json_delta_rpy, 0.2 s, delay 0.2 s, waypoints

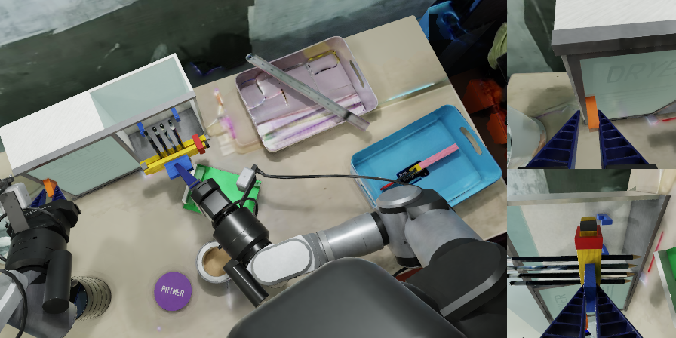R 439 3 136, 98 11 -15, -15 1 -99, 12. L 527 245 161, 80 -18 -57, -22 -98 0, 25. Camera 172 -11 982, 21 -13 -97, -53 -85 0

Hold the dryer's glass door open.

{"right": {"position": {"x": 7.3, "y": 1.6, "z": -7.0}, "rotation": {"roll": 0.2, "pitch": -0.2, "yaw": 0.2}, "grip": 0.00}, "left": {"position": {"x": 0.8, "y": 3.2, "z": 0.0}, "rotation": {"roll": 0.0, "pitch": -0.1, "yaw": 0.5}}}
